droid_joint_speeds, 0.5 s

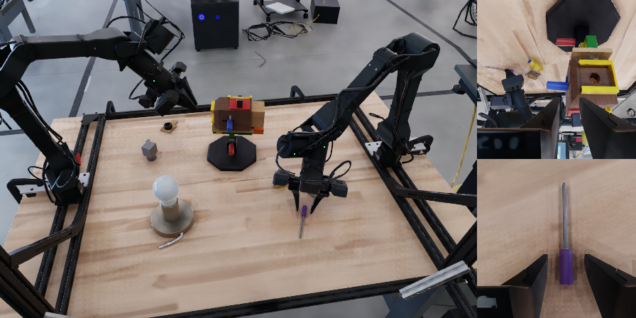R joints 14 98 47 -22 -23 -50, -137 -163 20, -43 18 -89, 40 92 0, 32. L joints 27 80 69 -41 24 -152, 102 103 220, -11 -68 -73, 99 -16 0, 17. Camera -659 95 726, 72 -11 -69, -15 -99 0

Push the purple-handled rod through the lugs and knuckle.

[0.02, 0.05, 0.01, 0.03, 0.01, 0.01, 1.00, 0.00, 0.00, 0.00, 0.00, 0.00, 0.00, 0.79]
